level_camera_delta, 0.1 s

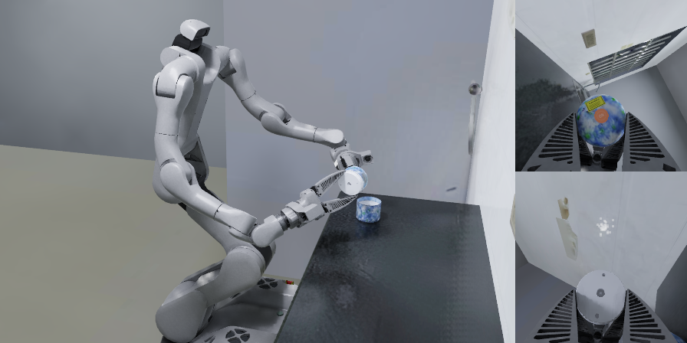R 295 670 1707, 86 -38 35, 45 88 -16, 81. L 326 661 1750, -3 -8 -100, -35 -93 9, 84. Base. Camera 874, 0 34 94, 100 0 0

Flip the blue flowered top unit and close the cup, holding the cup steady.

R500500500500500500493 L500500500500500500494 B500500500
